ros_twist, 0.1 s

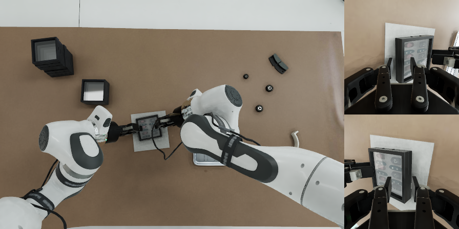R 515 28 34, -15 60 -78, 15 -77 -62, 34. L 498 122 26, 13 -60 -79, 17 -77 61, 34. Camera 427 7 886, 15 -3 -99, 0 -100 3

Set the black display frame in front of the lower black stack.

right_twist: {linear: {x: 0.000, y: 0.000, z: 0.000}, angular: {x: 0.00, y: 0.00, z: 0.00}}
right_gripper: {position: 0.034}
left_twist: {linear: {x: 0.000, y: 0.000, z: 0.000}, angular: {x: 0.00, y: 0.00, z: 0.00}}
left_gripper: {position: 0.034}
